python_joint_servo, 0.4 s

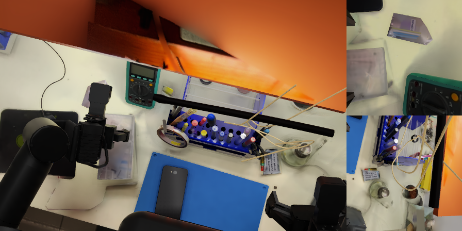R joints 30 -41 -21 -156 -115 69 -74, 258 -222 296, 58 10 -81, 18 -98 0, 107. L joints 11 26 -5 -112 81 68 62, 314 245 60, 28 4 -96, 9 -100 -1, 89. Camera 163 20 1192, 20 6 -98, 26 -97 0
right.servo_j([0.530, -0.715, -0.369, -2.728, -2.009, 1.196, -1.288])
right.gripper.move(0.107)
left.servo_j([0.194, 0.455, -0.089, -1.962, 1.416, 1.195, 1.080])
left.gripper.move(0.089)

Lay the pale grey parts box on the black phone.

left.servo_j([0.353, 0.250, -0.035, -2.064, 1.446, 1.193, 1.293])
left.gripper.move(0.090)
